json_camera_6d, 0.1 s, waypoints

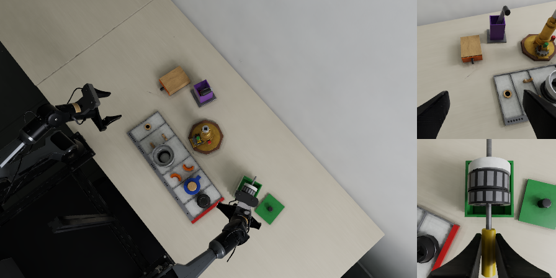R 116 253 1240, 16 -12 98, 88 46 -9, 15. L -342 -117 1204, 68 -21 71, 45 88 -17, 87. Camera 1387, 0 -20 -98
{"right": {"position": [0.116, 0.253, 1.240], "rotation": [0.437, -0.881, -0.183, 0.885, 0.457, -0.088], "gripper": 0.015}, "left": {"position": [-0.342, -0.117, 1.204], "rotation": [0.585, -0.429, -0.689, 0.448, 0.878, -0.167], "gripper": 0.087}}

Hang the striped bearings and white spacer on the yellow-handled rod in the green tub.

{"right": {"position": [0.117, 0.255, 1.246], "rotation": [0.445, -0.877, -0.182, 0.882, 0.464, -0.080], "gripper": 0.000}, "left": {"position": [-0.342, -0.118, 1.205], "rotation": [0.594, -0.435, -0.676, 0.447, 0.878, -0.171], "gripper": 0.088}}
